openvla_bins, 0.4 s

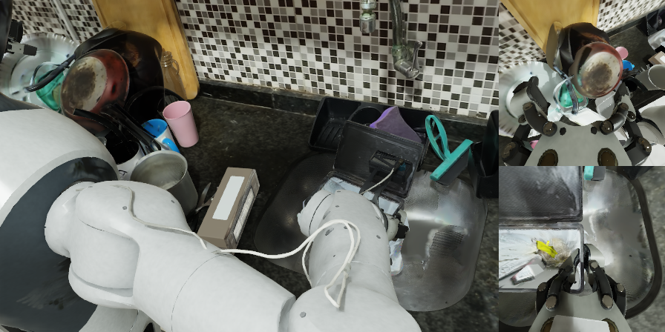R 274 106 839, 57 7 82, 76 34 -56, 6. L -529 -300 1059, 77 -2 64, 57 49 -66, 121. Camera 731, -21 -70 -68

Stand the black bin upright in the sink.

128 128 128 128 128 128 90 128 128 128 128 128 128 255
